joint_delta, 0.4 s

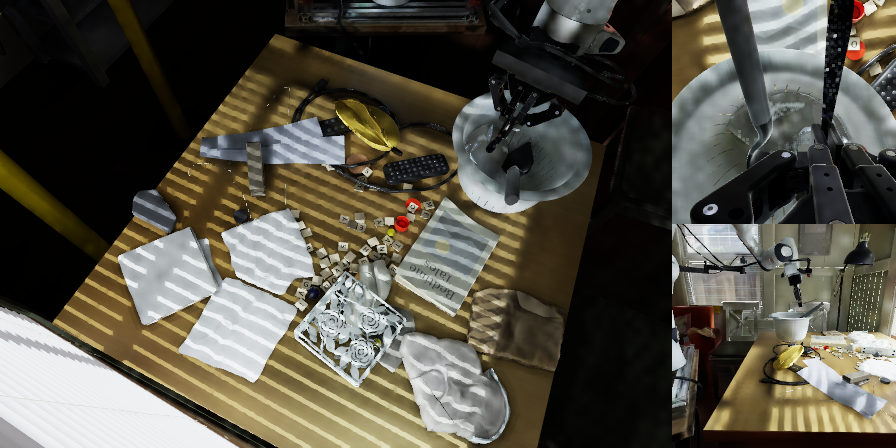R joints 36 21 -22 -108 -5 136 -123, 651 143 227, 20 -15 -97, -60 -80 0, 7. Camera 1143 -170 834, -45 1 -89, 1 100 0

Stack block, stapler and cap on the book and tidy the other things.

R528497516425458586528493
